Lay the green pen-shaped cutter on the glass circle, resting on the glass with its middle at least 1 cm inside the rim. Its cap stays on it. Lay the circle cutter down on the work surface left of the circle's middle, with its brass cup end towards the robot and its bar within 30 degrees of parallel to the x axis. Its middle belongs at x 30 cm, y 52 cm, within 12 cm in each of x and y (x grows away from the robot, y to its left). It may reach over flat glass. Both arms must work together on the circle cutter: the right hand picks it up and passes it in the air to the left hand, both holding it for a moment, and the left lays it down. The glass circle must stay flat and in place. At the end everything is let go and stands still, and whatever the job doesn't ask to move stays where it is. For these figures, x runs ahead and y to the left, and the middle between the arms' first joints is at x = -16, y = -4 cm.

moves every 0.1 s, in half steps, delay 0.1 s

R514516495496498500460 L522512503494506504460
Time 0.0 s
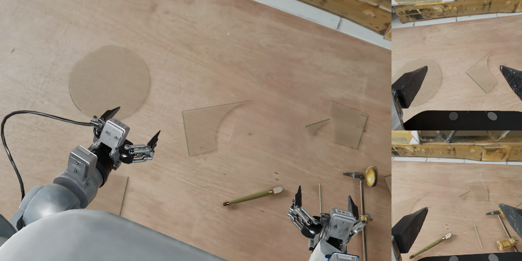C576 R564735279515556582598502480102e539663133 L467737318540560569586501450101e394664190

R528532489492496502460 L546526506488512508460
R551554480488494502460 L576536513484520511460
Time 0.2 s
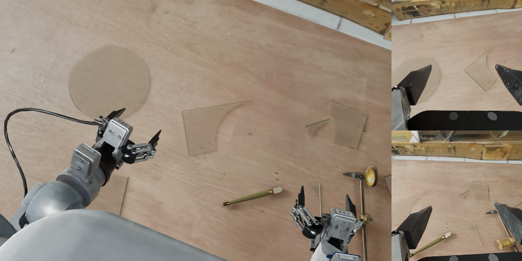C576 R565737278514557581598503481082e540663134 L470739318540563566585501447082e394667193

R561568476486492501461 L594550514479526515460e497578614
R571578473484492499473 L604552510479528515470e505578628
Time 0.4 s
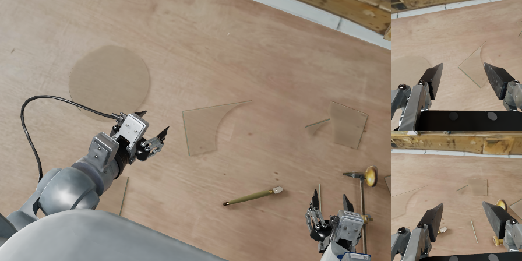C576 R570742276511561579599503484054e544664135 L478744318542570558581501441054e395673201

R573580471482492499486 L602554504481530517483
R571580471482492501500 L601558488481530517494
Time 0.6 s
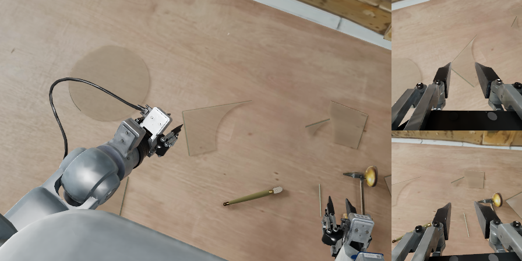C576 R577750274508565576599502487035e550665137 L488750319543577548574501433034e394680215

R573578471482492501500 L595560480483530517500e436486800
R573580471482492499500 L582576457485536525500e481476773
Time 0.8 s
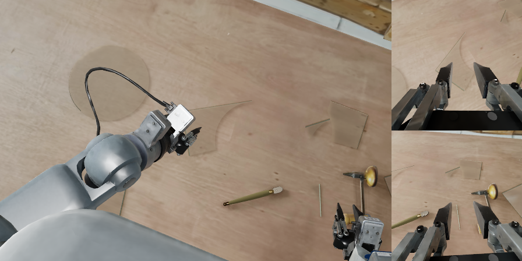C576 R583758271505570572599502490034e556666139 L499754318544581539568498427031e391683236

R573580471482494499500 L576578449489538526500e535482714
R567578471484494501500 L568568441495534518500
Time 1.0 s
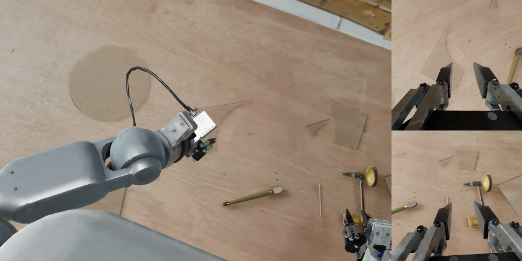C576 R590765268504574567600502493034e562667142 L507761312542586529559498419031e390681261

R565576473484492501500 L565562435495530514500
R553560476486494499500 L557560418496528512500e565508567
